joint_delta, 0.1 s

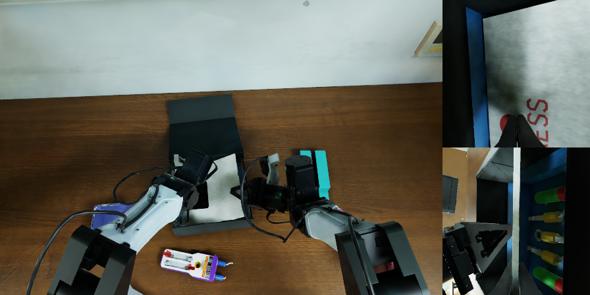R joints 11 110 50 16 -49 42, 390 -42 89, 32 84 -45, 4 -48 -88, 3. L joints -28 115 76 -33 -11 -29, 399 81 40, 33 3 -94, 6 -100 -1, 0. Camera 60 -7 941, 47 0 -88, -3 -100 -1

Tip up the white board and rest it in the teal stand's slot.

R501495498492495496497 L500493499505489500500
